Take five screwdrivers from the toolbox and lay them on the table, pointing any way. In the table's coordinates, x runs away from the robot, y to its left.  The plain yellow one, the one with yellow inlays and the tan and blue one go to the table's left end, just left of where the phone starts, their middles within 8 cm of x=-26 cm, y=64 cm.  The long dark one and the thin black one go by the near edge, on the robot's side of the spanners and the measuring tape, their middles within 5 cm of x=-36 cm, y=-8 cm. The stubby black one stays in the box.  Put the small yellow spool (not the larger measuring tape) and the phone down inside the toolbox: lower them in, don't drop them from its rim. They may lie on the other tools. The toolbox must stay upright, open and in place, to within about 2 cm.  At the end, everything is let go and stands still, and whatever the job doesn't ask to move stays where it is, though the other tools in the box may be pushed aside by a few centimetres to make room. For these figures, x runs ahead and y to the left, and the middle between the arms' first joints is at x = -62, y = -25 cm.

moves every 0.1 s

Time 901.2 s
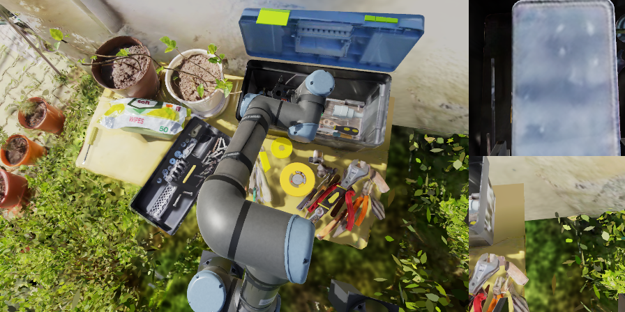C577 R617678252511588547597500477087 L516771341475597505524501597087

L541452491499500495460
L566454483497500491460
L585459477495500488490
L594465474495500486460
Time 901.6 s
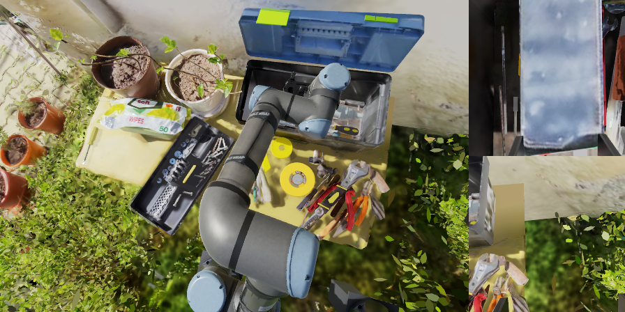C577 R617678252511588547597500477087 L530761338480598503524502597055

L596470472494500485460
L585476475495500487470
L572482479495500489471
L551488485497500492478
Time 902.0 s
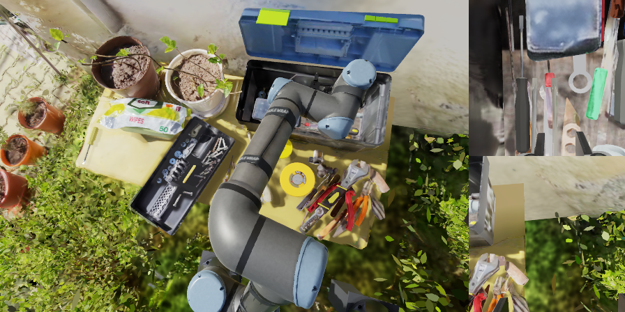C577 R617678252511588547597500477087 L550755332491600498524504597024

L532492491498500495490
L518495495
L510497498
L505498499
